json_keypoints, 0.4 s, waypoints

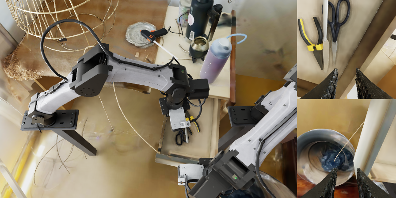R -223 -163 27, 0 4 -100, 100 -4 0, 33. L 25 -80 -7, -3 -2 -100, -19 98 -2, 30. Camera -280 5 748, 44 1 -90, -1 -100 -2
{"right": {"points": [-223.1, -167.9, 146.4, -248.9, -162.5, 26.4, -196.2, -164.4, 26.6]}, "left": {"points": [28.4, -77.1, 113.0, 20.4, -55.2, -7.4, 30.1, -104.2, -6.5]}}

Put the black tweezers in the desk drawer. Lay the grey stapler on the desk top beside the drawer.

{"right": {"points": [-153.2, -149.2, 152.2, -178.4, -140.6, 32.2, -125.6, -151.7, 32.4]}, "left": {"points": [97.6, -27.3, 154.0, 79.0, 8.6, 35.8, 93.9, -58.8, 33.2]}}
